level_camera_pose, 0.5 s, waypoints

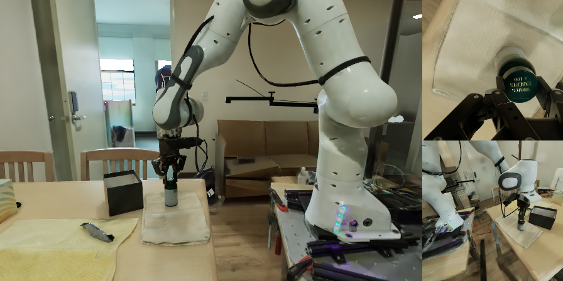R -152 339 804, 0 100 0, -76 0 -66, 40. Camera 443, 0 22 98, 100 -1 0
R462585451500600500424500434040

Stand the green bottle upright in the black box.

R462573451500600500424500434001
